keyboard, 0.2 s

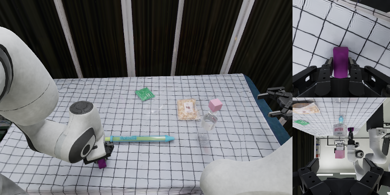R 453 517 480, -97 25 0, 0 0 -100, 85. L -199 731 373, -1 100 0, -93 0 -36, 28. Camera 759, 0 70 71, 100 1 0

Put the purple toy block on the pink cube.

L> d5 r31 w2 x28
